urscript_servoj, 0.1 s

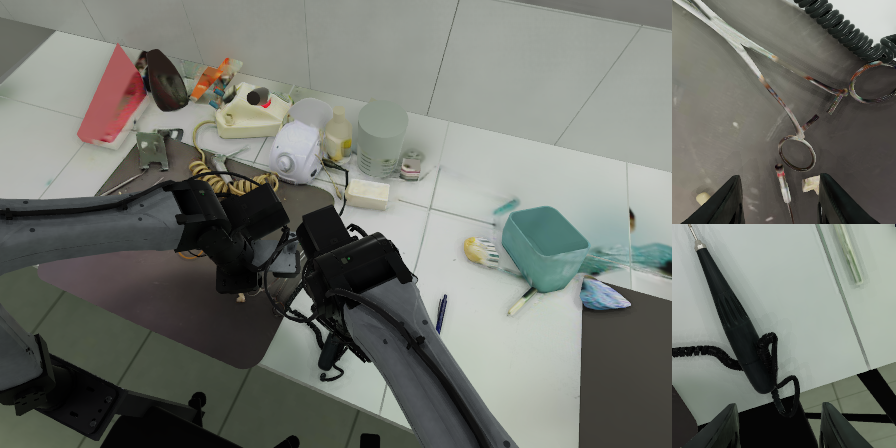R joints 47 106 93 -76 4 67, 246 -91 135, 6 -4 -100, -34 -94 1, 41. L joints -38 107 75 -53 -1 25, 286 121 49, 7 -5 -100, -88 -47 -4, 38. Camera 101 -119 720, 45 18 -88, 38 -93 0
servoj([0.8172, 1.8567, 1.6315, -1.3342, 0.0651, 1.1648]) # right
rq_move(150) # right
servoj([-0.6579, 1.8758, 1.3134, -0.9179, -0.0088, 0.4303]) # left
rq_move(157) # left

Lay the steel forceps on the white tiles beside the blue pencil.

rq_move(148) # right
servoj([-0.6629, 1.8871, 1.3170, -0.9168, -0.0131, 0.4349]) # left
rq_move(154) # left
